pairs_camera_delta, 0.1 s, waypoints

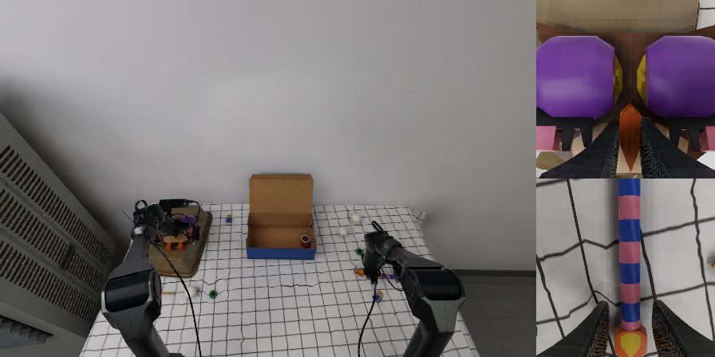R 376 347 927, 16 69 70, -14 72 -68, 29. L -341 194 916, -1 40 92, 100 -5 3, 14. Camera 936, 0 -69 -73

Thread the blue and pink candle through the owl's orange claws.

R: position x=+3 y=+9 z=+8 rotation rx=-0.2 ry=+0.2 rz=+0.3 grip=+1 | L: position x=-1 y=+1 z=+0 rotation rx=-0.1 ry=+0.1 rz=+0.0 grip=-14
